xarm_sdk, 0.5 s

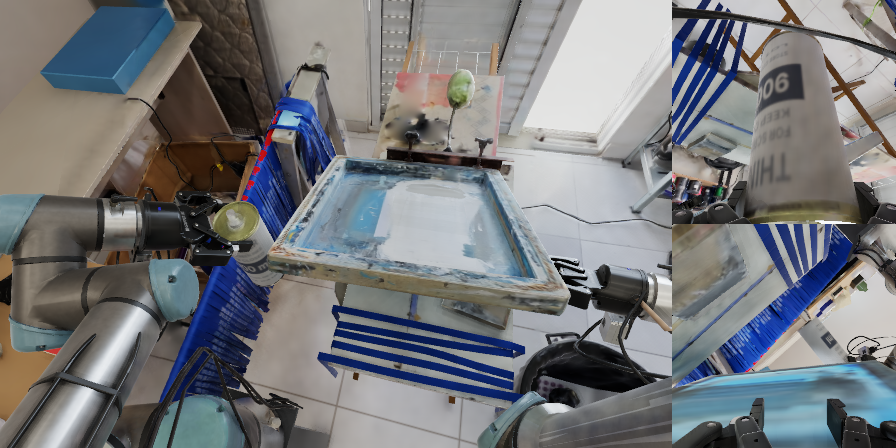R 375 -154 175, 13 99 -12, -77 17 62, 55. L 325 326 258, 49 -58 -65, 77 64 0, 84. Camera 58 16 775, 49 24 -84, 25 -96 -13
right.set_servo_cartesian([375.2, -153.9, 175.4, 100.7, 50.8, -178.9])
right.set_gripper_position(533)
left.set_servo_cartesian([324.5, 325.8, 258.3, 179.7, 49.8, 129.8])
left.set_gripper_position(814)

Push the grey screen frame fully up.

right.set_servo_cartesian([382.5, -153.7, 188.0, 100.7, 50.7, -178.9])
right.set_gripper_position(539)
left.set_servo_cartesian([322.2, 325.2, 257.0, 179.8, 49.9, 129.7])
left.set_gripper_position(424)
